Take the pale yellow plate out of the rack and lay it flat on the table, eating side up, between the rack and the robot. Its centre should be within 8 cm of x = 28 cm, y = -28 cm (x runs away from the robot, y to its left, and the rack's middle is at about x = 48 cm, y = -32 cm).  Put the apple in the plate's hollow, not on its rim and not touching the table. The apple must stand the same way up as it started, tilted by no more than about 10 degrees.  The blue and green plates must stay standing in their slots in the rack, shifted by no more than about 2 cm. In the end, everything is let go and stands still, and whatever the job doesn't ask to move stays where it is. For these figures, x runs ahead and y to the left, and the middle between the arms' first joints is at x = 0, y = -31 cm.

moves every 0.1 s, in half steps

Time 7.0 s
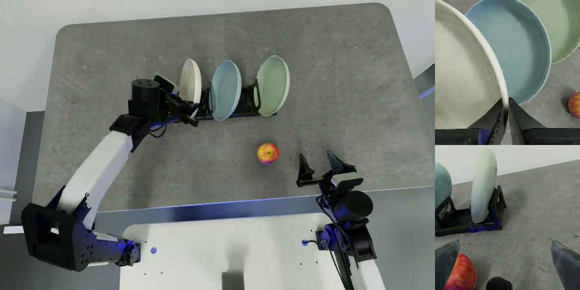C573 R565675297482524595596524513088 L483662332564558550573474436004

L520430457
L521430451
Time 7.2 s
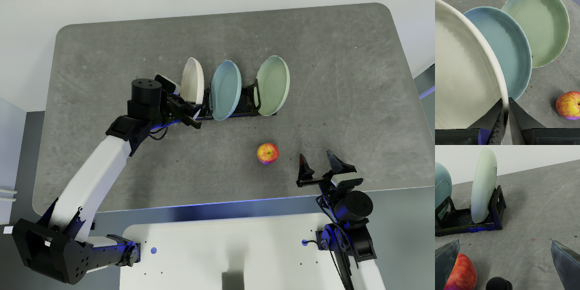C573 R565675297482524595596524513088 L486656327564558549572474436004

L512458469
L501486490
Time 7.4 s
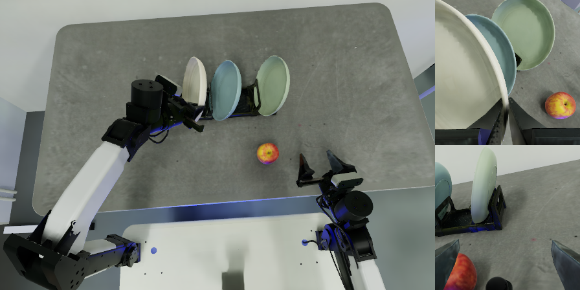C573 R565675297482524595596524513088 L487651325565558549572474435004

L496502504
L496500504
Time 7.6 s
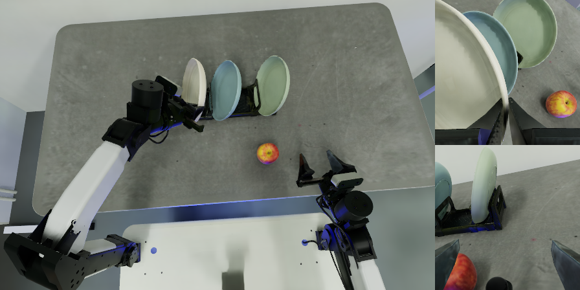C573 R565675297482524595596524513088 L487652324564559549573474436004

L498498504
L498496504
L498496504
L498496504
L498496504
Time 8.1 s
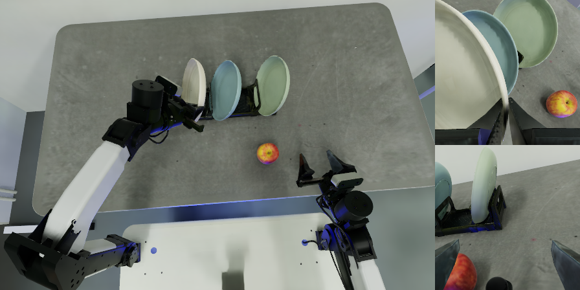C573 R565675297482524595596524513088 L487652325564559549573474437004

L498496504
L498496502
